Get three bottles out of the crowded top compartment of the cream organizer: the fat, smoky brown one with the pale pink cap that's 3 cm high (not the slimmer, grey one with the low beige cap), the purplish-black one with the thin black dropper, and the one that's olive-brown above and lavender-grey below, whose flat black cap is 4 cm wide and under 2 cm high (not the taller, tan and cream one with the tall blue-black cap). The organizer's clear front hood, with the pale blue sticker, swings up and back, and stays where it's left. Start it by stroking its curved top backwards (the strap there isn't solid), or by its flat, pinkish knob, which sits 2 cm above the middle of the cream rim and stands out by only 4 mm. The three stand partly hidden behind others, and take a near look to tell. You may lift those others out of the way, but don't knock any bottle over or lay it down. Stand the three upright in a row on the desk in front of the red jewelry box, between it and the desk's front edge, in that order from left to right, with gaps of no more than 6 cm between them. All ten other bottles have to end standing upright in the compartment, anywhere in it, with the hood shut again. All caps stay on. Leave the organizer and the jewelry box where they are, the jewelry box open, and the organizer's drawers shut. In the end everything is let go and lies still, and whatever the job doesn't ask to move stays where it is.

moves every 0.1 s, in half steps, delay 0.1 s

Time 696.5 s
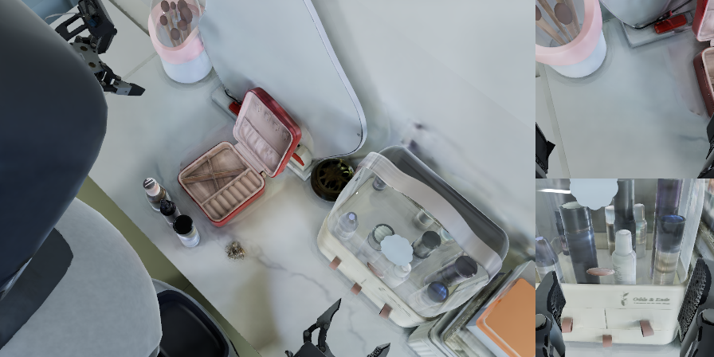C569 R536692262566487574575499433089e444670166 L435699381572557540549499413121e357686288

hold
hold
hold
hold
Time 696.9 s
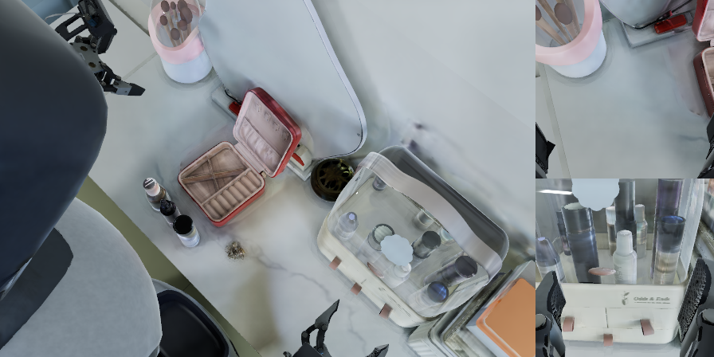C569 R536692262566487574575499433089e443669166 L435699381572557540549499413121e357686288

hold
hold
hold
hold
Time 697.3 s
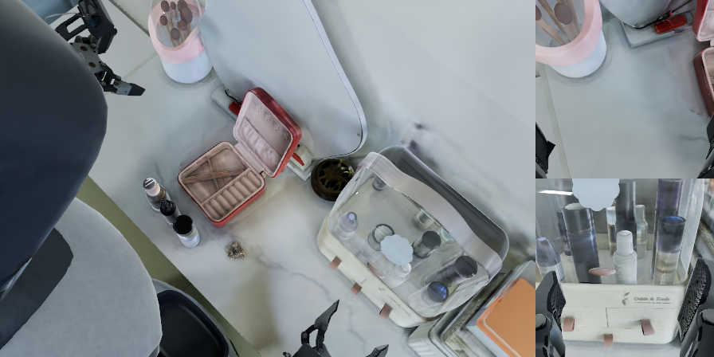C569 R536692262566487574575499434089e443669166 L435699381572557540549499413121e357686288

hold
hold
hold
hold
